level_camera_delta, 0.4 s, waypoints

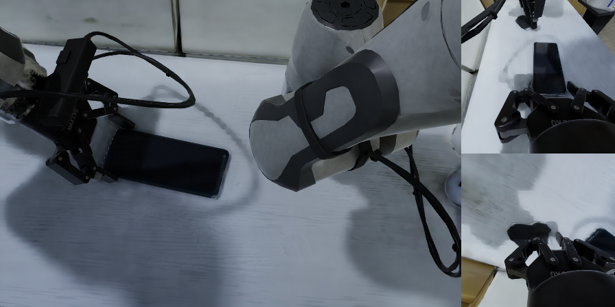R 139 821 404, 0 100 0, -94 0 -35, 40. L -121 830 404, 69 71 -15, -21 0 -98, 87. Camera 838, 4 90 44, 100 -5 0

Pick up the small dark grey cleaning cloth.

R500505501500500500501 L496499501500500500499
